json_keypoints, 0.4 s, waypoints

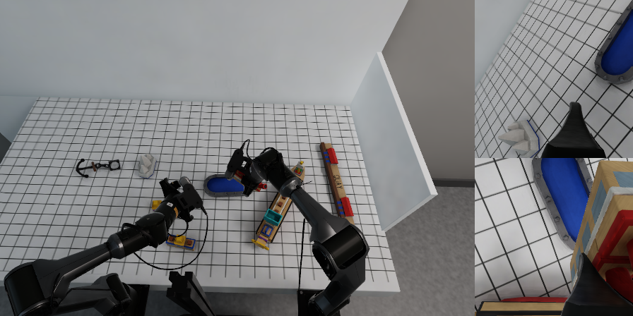R 351 -69 170, 29 22 -93, 91 -37 19, 31. L 293 126 184, 77 -18 -60, -59 -54 -59, 51. Camera -101 -35 988, 54 0 -84, 3 -100 2
{"right": {"points": [316.0, -95.3, 281.4, 327.5, -59.2, 164.7, 373.7, -78.3, 174.4]}, "left": {"points": [200.2, 147.7, 256.6, 272.1, 106.2, 162.8, 314.4, 145.0, 205.2]}}

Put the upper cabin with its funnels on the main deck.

{"right": {"points": [306.3, -120.5, 281.2, 326.8, -113.9, 161.6, 363.4, -111.1, 174.3]}, "left": {"points": [200.2, 147.8, 256.5, 272.1, 106.1, 162.8, 314.5, 145.0, 205.3]}}
